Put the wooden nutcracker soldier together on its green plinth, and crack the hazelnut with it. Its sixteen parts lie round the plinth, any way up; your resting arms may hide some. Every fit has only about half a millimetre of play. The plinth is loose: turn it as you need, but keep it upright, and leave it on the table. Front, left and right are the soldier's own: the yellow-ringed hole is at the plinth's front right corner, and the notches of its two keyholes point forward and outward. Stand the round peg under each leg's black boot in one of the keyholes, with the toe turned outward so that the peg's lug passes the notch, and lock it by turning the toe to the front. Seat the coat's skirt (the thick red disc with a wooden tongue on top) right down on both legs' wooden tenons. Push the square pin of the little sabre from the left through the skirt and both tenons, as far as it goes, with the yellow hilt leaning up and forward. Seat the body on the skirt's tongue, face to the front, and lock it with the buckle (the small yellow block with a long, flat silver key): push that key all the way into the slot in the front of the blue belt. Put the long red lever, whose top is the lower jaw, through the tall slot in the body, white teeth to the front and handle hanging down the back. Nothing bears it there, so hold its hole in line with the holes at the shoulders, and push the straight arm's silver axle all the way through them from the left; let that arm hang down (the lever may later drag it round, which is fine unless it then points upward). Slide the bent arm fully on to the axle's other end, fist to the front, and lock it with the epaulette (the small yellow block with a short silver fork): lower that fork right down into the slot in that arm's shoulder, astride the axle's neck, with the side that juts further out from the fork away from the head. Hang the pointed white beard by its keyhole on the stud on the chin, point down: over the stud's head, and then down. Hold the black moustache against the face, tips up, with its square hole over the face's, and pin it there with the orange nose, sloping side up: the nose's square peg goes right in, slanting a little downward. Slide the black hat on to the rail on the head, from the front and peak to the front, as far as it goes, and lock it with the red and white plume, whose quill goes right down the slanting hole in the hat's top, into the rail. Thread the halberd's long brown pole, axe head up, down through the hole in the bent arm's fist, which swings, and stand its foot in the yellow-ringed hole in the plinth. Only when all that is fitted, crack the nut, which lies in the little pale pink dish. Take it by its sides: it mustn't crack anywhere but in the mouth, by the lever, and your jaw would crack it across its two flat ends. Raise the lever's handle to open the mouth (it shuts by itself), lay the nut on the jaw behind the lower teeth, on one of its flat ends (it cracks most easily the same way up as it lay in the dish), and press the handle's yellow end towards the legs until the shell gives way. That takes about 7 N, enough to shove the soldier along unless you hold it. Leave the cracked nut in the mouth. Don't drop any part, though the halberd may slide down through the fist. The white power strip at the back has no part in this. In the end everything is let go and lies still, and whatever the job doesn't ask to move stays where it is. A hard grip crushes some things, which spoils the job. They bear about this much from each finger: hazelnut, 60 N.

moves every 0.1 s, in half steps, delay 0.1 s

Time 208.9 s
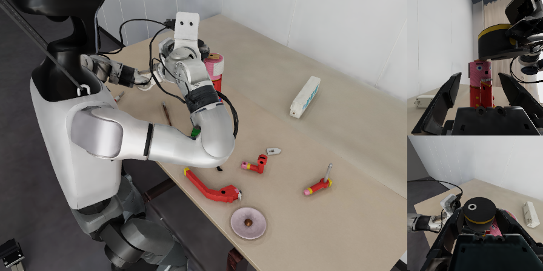C544 R493594431511526596599501488054e504601352 L498608431575450456450501414070e423618445

L512514488494500506500
L507510489
L503506494
Re498508508 L501506495
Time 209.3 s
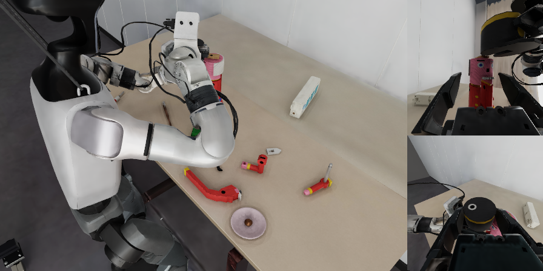C544 R492594431511526596599501488054e504602352 L500609430576450458450497413070e423619444

Re497508506 L500504493
L500504493
L500502493
L499502494
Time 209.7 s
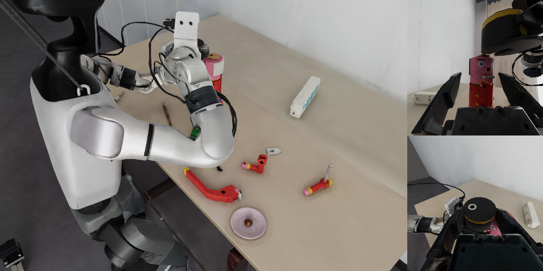C544 R492594431511526596599501488054e504602353 L500609430576451458450497413070e424619444

L500502496
hold
hold
hold
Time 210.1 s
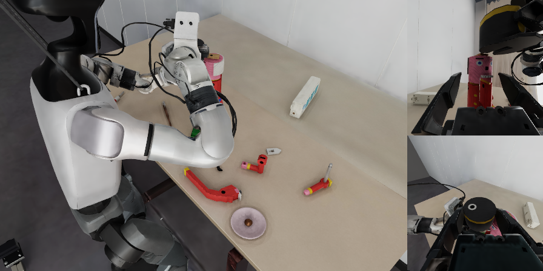C544 R492594432511526596599501488054e504603353 L500609430576451457449497414070e424619444

hold
L503494498
L509490495
L515484489501502497500
L520478486
L522482487
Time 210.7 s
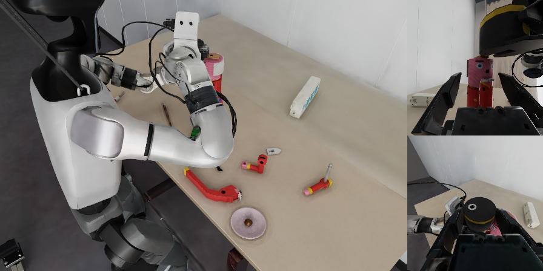C544 R492594432511526596599501488054e504603353 L502607428575450457449498414070e425619444

L522486490
L516492488
L512494493
L507496496
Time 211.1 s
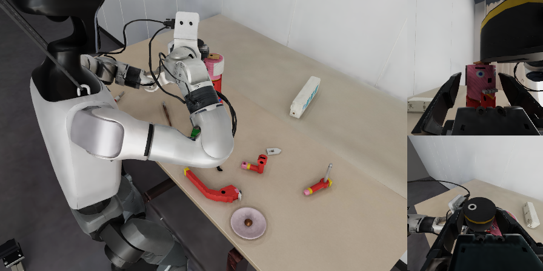C544 R492594432511526596599501488054e504603353 L505605427575450457449498414070e427618444

L505496497
L502498496502500499474
L501498497502500499474
L502498499502500499485
